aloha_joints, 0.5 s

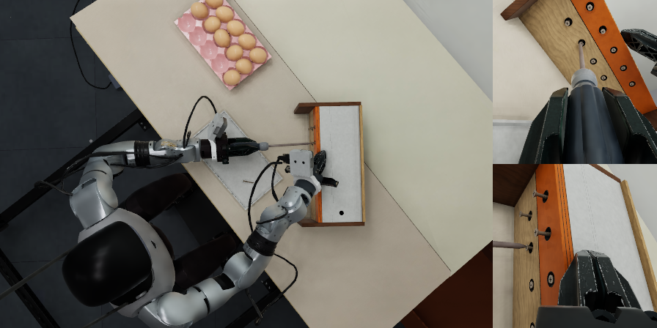R joints -64 -16 19 30 -14 32 27, 475 -53 130, 79 35 -50, 60 -57 56, 0. L joints -16 35 -27 -3 -87 1 0, 351 62 71, 86 -50 -7, -23 -51 83, 26. Camera 288 -3 1221, 2 3 -100, 83 -56 0
[-0.283, 0.606, -0.463, -0.055, -1.519, 0.013, -0.002, 0.32, -1.112, -0.280, 0.334, 0.527, -0.242, 0.561, 0.478, 0.00]

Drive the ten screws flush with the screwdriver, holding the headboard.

[-0.366, 0.700, -0.659, 0.024, -0.780, -0.190, 0.062, 0.00, -1.098, -0.272, 0.343, 0.539, -0.235, 0.582, 0.499, 0.00]
